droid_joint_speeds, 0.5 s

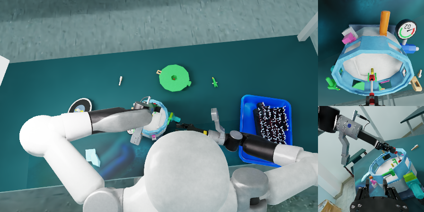R joints 41 70 -92 -111 87 -23 34, 301 -55 179, 32 95 1, 78 -26 -57, 34. L joints -107 36 117 -115 41 -20 -50, 426 52 185, 44 -22 -87, 44 90 0, 12. Camera 8 51 1260, 36 -2 -93, -9 -100 -1

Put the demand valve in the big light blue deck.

[0.00, 0.00, 0.00, 0.00, 0.00, 0.00, 0.00, 0.51, 0.06, -0.02, 0.03, 0.02, 0.06, 0.05, 0.02, 1.00]
